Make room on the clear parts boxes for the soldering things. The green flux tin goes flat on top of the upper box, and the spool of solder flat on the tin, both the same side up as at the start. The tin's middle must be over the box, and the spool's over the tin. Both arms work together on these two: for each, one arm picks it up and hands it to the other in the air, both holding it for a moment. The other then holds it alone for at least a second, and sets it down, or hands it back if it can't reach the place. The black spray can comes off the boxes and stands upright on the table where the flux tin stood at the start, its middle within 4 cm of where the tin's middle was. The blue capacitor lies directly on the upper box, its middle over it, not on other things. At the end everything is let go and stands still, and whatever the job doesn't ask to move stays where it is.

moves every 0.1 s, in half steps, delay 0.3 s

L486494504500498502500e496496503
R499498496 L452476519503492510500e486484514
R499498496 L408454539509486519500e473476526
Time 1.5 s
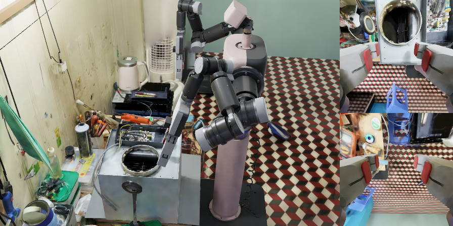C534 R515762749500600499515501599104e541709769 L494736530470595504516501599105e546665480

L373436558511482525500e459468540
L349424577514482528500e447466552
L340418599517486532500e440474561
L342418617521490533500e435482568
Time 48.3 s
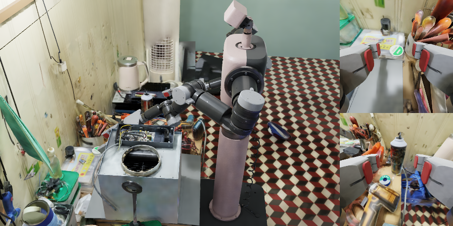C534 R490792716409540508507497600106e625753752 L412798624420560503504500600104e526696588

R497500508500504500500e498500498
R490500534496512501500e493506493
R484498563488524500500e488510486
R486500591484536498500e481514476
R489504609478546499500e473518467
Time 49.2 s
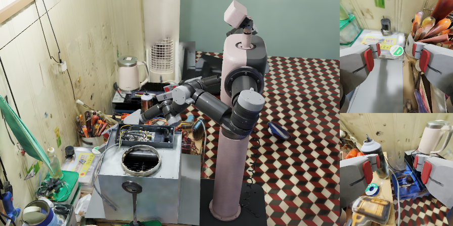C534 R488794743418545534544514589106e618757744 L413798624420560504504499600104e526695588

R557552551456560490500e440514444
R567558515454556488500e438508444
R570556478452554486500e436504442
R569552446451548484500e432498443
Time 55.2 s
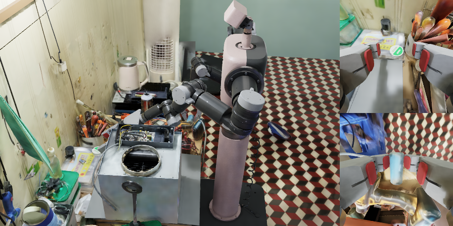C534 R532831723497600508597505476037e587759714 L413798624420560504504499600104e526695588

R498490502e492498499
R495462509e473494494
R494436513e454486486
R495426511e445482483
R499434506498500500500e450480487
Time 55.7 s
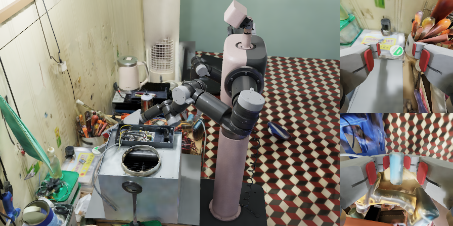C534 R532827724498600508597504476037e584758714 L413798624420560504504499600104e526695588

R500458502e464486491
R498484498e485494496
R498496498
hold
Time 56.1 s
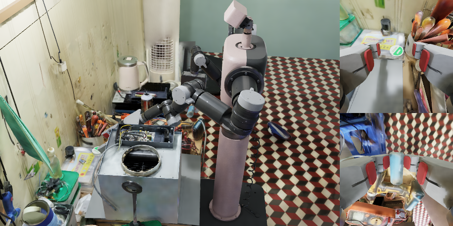C534 R532814726497600507597504476037e576755712 L413798624420560504504499600104e526695588

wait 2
R488498498500498500500e492498501
R456490492501490504500e476492503
R417476483499482510500e458484506
R385462471500476514500e439472510
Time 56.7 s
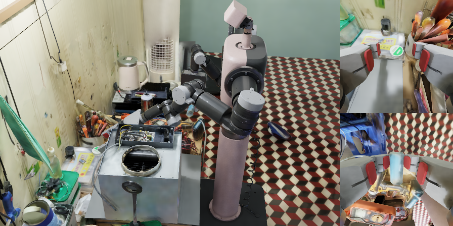C534 R532813726498600507597504477037e572754712 L413798624420560504504499600104e526695588

R363450460498470516500e427462512
R354436449496466517500e417448513
R354422439496466517500e415436514
R361410428494466517500e417424513
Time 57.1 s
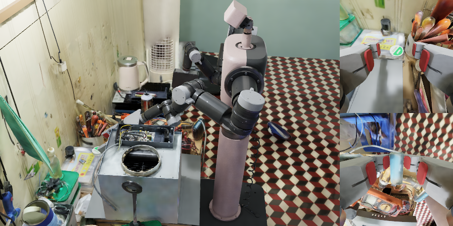C534 R508806719487599505599513495037e561748713 L413798624420560504504499600104e526695588

R378404418490466514500e421414513
R396398415487468512500e431408512
R416392415486470512500e443406508
R438396414485474508500e454408506
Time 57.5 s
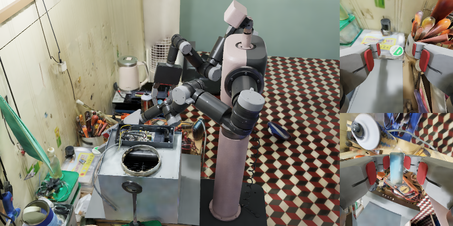C534 R478788703476597494595525520037e544733716 L413798624420560504504499600104e526695588

R457404419485478506500e464414505
R473418435487482506500e476430503
R485438452490488503500e486448502
R492462471494494501500e492466501
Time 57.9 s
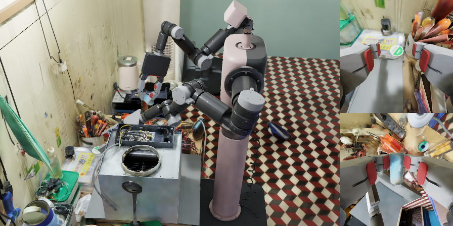C534 R464767684473593477587534536037e533715718 L413798624420560504504499600104e526695588

R497486490e496488501
hold
hold
hold
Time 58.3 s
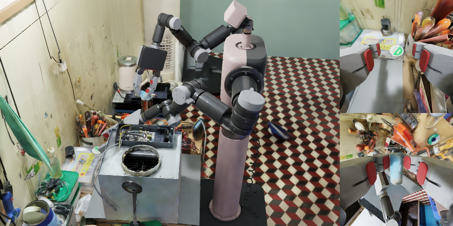C534 R461758677473592471584537539037e530706718 L413798624420560504504499600104e526695588

hold
L503502494498500498500e498498498
L511510480491502495500e489486491
L526516468484506490500e479472481
L544516466482512484500e472454470
L560508478479518481500e468440460
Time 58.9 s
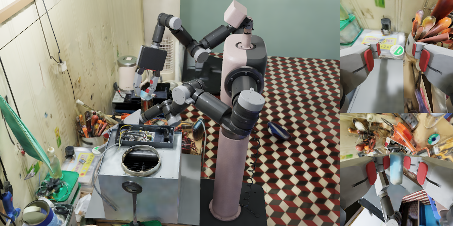C534 R461758677473592471584537539037e530706718 L414799622421561502505503600104e525693586

L577492502479528481500e469434452
L593472532483538482500e472424441
L603440562486548488500e479420434
L611408588493556493500e486420427
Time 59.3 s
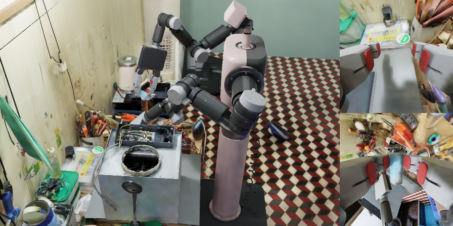C534 R461758677473592471584537539037e530706718 L427801617430572503521517596104e519682578

L615380605498562500500e493422422
L615356605499562510500e502430423
L612346598502562518500e508438428
L606348584505556522500e511448432
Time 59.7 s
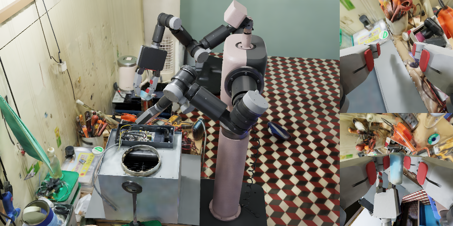C534 R462758677473592471584537539037e530706718 L452782635440576525560523577104e516666564

L591364562505546524500e512460444
L570396543505534520500e510472458
L539440521504520512500e507484475
L515478508503508504500e503494490
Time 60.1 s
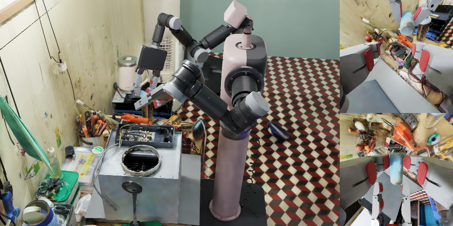C534 R462758677473592471584537539037e530706718 L475750653445566551582533546104e517654550

hold
hold
hold
hold
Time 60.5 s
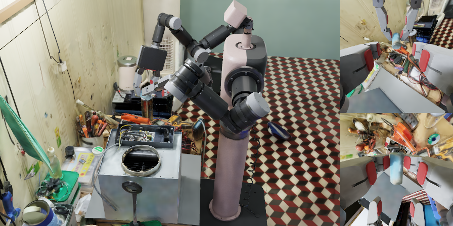C534 R462758677473592471584537539037e530706718 L479742656446562557584537539104e518652546

L493508507e497506510
L475526526500498500500e490522528
L457546542498496498500e482542547
L452556551e481552551
L460554546e486550546
L474536528498500500500e492534531
